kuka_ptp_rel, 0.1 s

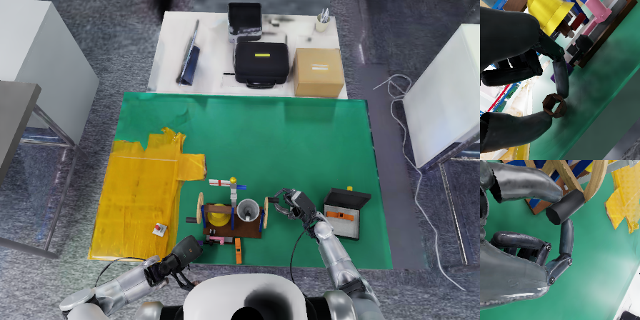R joints -21 -15 26 -65 -10 14 -11, 445 -138 147, 8 98 -21, 99 -10 -9, 20, tips 66 134 62, 40 128 141, 26 99 68, 2 107 71, -20 113 68. L joints -21 40 -69 -97 -76 -13 3, 280 193 12, 33 11 -94, -31 95 0, 20, tips 48 -127 83, 7 -127 145, -8 -97 68, -29 -99 69, -49 -98 67. Camera 79 14 1326, 41 -2 -91, -3 -100 1

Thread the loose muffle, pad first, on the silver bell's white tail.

R: GRIP(0.0)
L: GRIP(0.0)
